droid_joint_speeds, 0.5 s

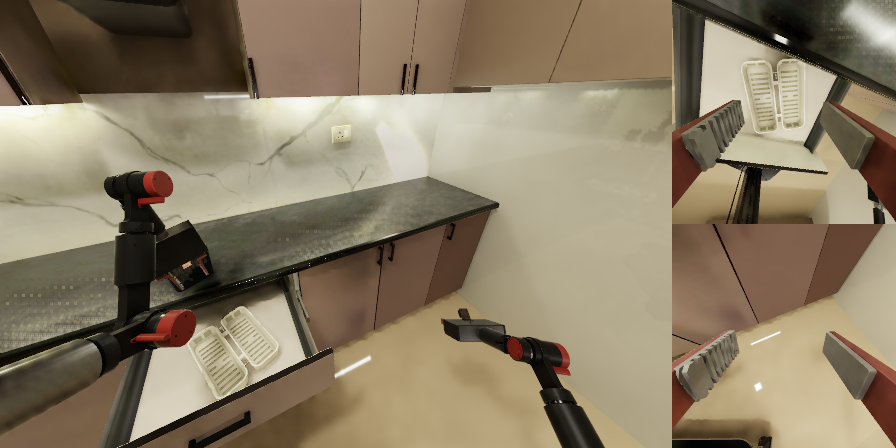R joints 112 -77 -86 -76 17 53 -9, 605 -403 -131, 73 0 -69, 0 -100 1, 70. L joints -147 -94 86 -87 3 135 -44, 552 427 138, 14 -6 -99, 70 -70 14, 61. Torso joints 497. Base. Camera 100 1 579, 86 3 -51, 2 -100 -2

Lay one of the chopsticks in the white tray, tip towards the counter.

[0.00, 0.00, 0.00, 0.00, 0.00, 0.00, 0.00, 0.00, 0.39, -0.05, 0.23, -0.53, 0.41, -0.36, -0.24, 0.69, 0.000, 0.000, 0.000, 0.000]
